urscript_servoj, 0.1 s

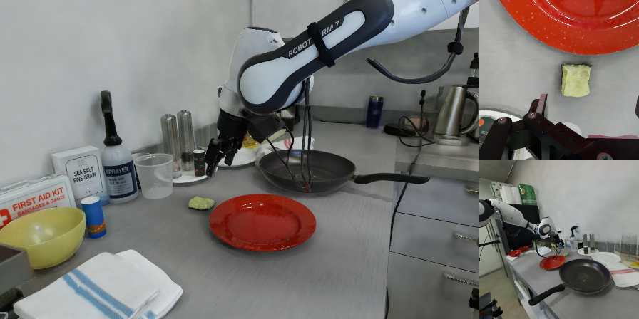R joints 14 40 -14 -84 12 143 -6, 803 34 124, 34 1 -94, -5 100 -1, 84. Camera 422 594 387, 47 -82 -33, -87 -49 -2
servoj([0.2438, 0.6946, -0.2517, -1.4655, 0.2117, 2.4943, -0.1123])
rq_move(2)

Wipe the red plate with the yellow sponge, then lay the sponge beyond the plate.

servoj([0.2415, 0.7035, -0.2502, -1.4513, 0.2135, 2.4887, -0.1113])
rq_move(1)
